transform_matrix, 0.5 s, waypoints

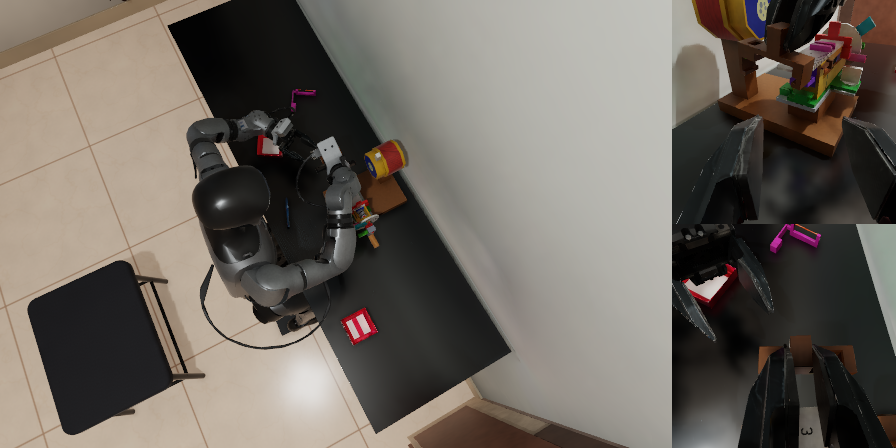R 295 152 159, 9 79 -61, 99 -2 12, 12. L 252 200 121, 54 -84 -9, -84 -54 0, 47. Camera 87 -322 1257, 12 25 -96, 90 -44 0
right matrix: -0.086 0.992 0.088 0.295 0.616 -0.016 0.787 0.152 0.783 0.122 -0.610 0.159; gripper: 0.012
left matrix: 0.046 -0.843 0.536 0.252 -0.077 -0.538 -0.840 0.200 0.996 -0.003 -0.089 0.121; gripper: 0.047

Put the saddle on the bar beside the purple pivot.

right matrix: 0.026 0.995 0.097 0.304 0.599 -0.093 0.796 0.153 0.801 0.038 -0.598 0.151; gripper: 0.000
left matrix: 0.046 -0.843 0.535 0.252 -0.076 -0.537 -0.840 0.200 0.996 -0.002 -0.089 0.121
